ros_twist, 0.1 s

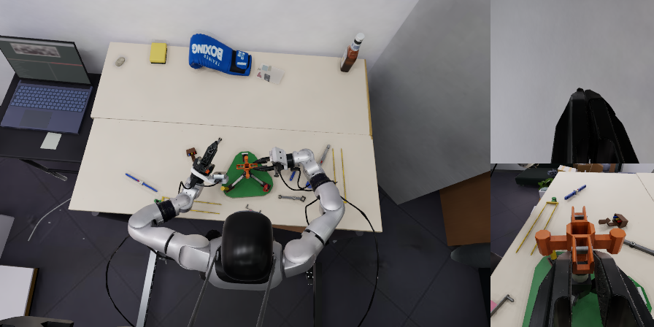R 310 -18 148, -13 96 -26, 99 14 0, 15. L 329 118 273, 76 -43 50, 51 -9 -86, 0. Camera -13 14 1079, 33 1 -94, 6 -100 1

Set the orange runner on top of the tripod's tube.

right_twist: {linear: {x: -0.003, y: -0.005, z: -0.008}, angular: {x: 0.00, y: 0.00, z: 0.00}}
right_gripper: {position: 0.000}
left_twist: {linear: {x: -0.007, y: -0.008, z: -0.011}, angular: {x: -0.05, y: 0.07, z: -0.08}}
left_gripper: {position: 0.000}
